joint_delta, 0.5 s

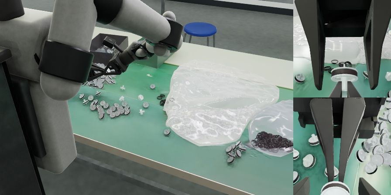R joints -57 19 -75 -65 33 -7 -54, 455 77 126, -19 77 -61, 97 24 0, 42. L joints -16 43 -43 -72 51 -41 -63, 453 94 116, 23 -97 7, -97 -24 -1, 4. Camera -441 -506 692, 76 34 -55, 41 -91 0

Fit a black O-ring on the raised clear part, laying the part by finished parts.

R443567463434502532536469 L471537471483450529543496
